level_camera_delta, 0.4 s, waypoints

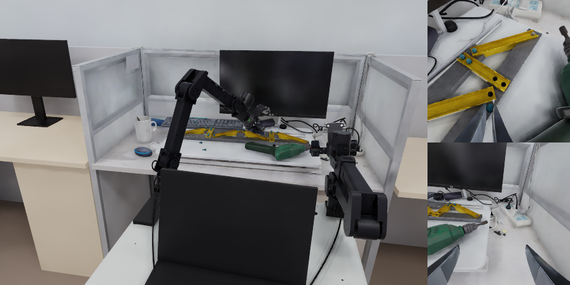R 459 482 1133, 21 11 97, 98 -11 -19, 88. L 226 531 1379, 66 67 35, 47 0 -89, 9. Camera 593, 0 39 92, 100 -1 0

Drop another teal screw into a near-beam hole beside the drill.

R500500500 L521497507502500496491
